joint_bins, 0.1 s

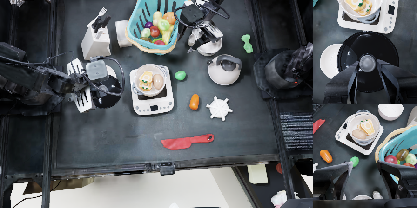R joints -30 -5 26 42 56 -83, 77 -86 168, -34 52 -79, 84 55 0, 48. L joints -24 -26 45 23 52 -50, -56 193 158, 14 -44 -89, -97 -25 -3, 26. Camera -266 26 828, 22 -1 -98, -7 -100 -1

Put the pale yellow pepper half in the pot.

128 128 128 128 128 128 195 133 132 125 125 127 134 43
